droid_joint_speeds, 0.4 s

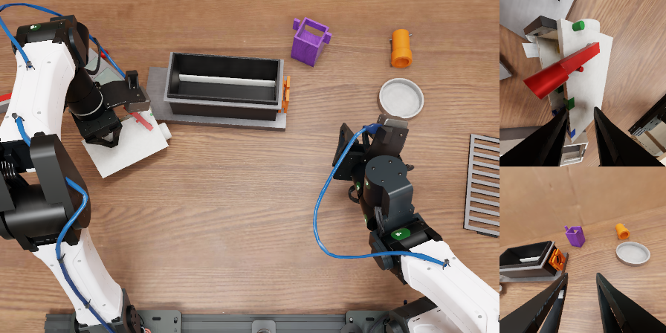R joints 22 68 20 25 15 23, 341 -161 144, 92 9 -38, -1 -97 -25, 40. L joints 9 119 99 -81 4 70, 352 296 93, -18 -10 -98, -85 -48 21, 35. Camera 28 35 895, 31 -1 -95, 0 -100 1

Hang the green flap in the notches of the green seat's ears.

[0.00, 0.00, 0.00, 0.00, 0.00, 0.00, 0.58, -0.03, -0.15, -0.18, 0.09, -0.02, -0.03, 0.63]
